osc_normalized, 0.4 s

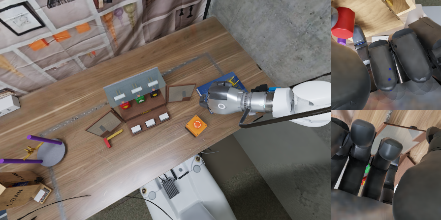R 482 -262 254, 65 -36 -67, -48 -88 -1, 42, tips -53 -133 240, -50 -187 240, -11 -127 172, 11 -127 167, 23 -134 139. L 519 558 236, 15 -20 -97, 82 57 1, 20, tips -69 150 219, -70 180 220, -32 148 128, -13 151 125, 2 166 111. Camera 351 12 776, 29 -16 -94, -47 -88 0

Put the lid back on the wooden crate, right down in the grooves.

[0.000, 0.000, 0.000, 0.000, 0.000, 0.000, 0.09, 0.000, 0.000, 0.000, 0.000, 0.000, 0.000, 0.000, 0.000, 0.000, 0.000, 0.000, 0.000, 0.000, 0.000, 0.000, 0.056, 0.038, -0.003, 0.000, 0.000, 0.000, 1.00, 0.000, 0.000, 0.000, 0.000, 0.000, 0.000, 0.000, 0.000, 0.000, 0.000, 0.000, 0.000, 0.000, 0.000, 0.000]
